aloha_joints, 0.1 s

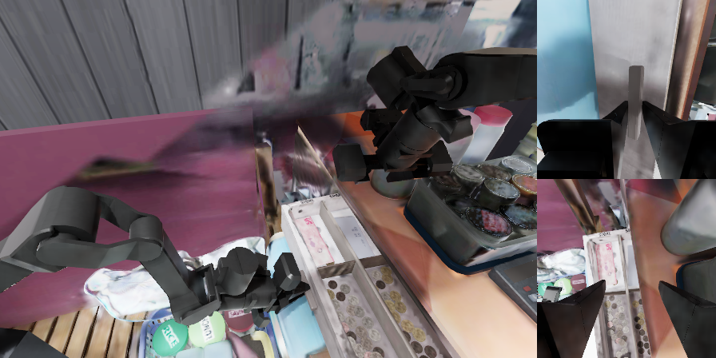R joints 29 93 73 -47 8 17, 342 -235 135, 40 8 -91, 18 -98 0, 61. L joints -65 154 70 61 4 -88, 228 -118 -96, 32 -87 -38, 14 -36 92, 13. Camera -57 -70 454, 76 7 -64, 9 -100 0
[-1.130, 2.685, 1.226, 1.069, 0.077, -1.544, 0.15, 0.510, 1.630, 1.275, -0.814, 0.132, 0.299, 0.71]

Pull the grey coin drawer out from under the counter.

[-1.128, 2.664, 1.154, 1.119, 0.078, -1.544, 0.00, 0.530, 1.676, 1.301, -0.820, 0.120, 0.314, 0.69]
